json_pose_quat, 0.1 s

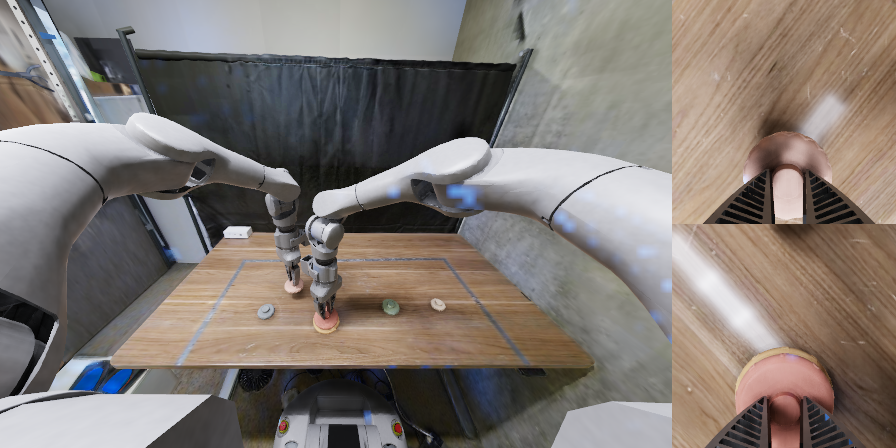R 298 62 53, 0 0 -100, 75 -66 0, 24. L 417 197 80, 0 0 -100, -75 -66 0, 24. Base. Camera -117 29 643, 87 0 -49, 1 -100 1
{"right": {"position": [0.298, 0.062, 0.053], "rotation": [0.001, 0.910, 0.414, 0.000], "gripper": 0.024}, "left": {"position": [0.417, 0.197, 0.080], "rotation": [0.001, -0.911, 0.412, 0.002], "gripper": 0.024}, "base": [0.000, 0.000, 0.000]}

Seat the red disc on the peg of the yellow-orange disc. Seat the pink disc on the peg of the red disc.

{"right": {"gripper": 0.049}, "left": {"position": [0.417, 0.196, 0.079], "gripper": 0.018}}
